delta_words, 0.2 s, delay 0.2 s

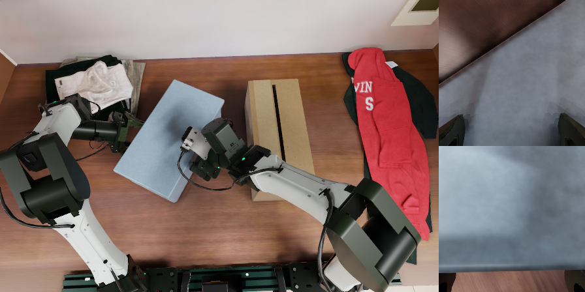R -71 692 256, -57 75 35, 46 -7 88, 73. L -247 717 328, 77 61 17, 35 -63 69, 70. Camera 798, -2 93 38, 100 2 0

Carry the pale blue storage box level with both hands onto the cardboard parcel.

R left 14 up 49 away 3 tipaway 2 ccw 1 tipleft 2 close 1 L right 22 up 46 away 1 tipaway 1 cw 1 tipright 4 close 1
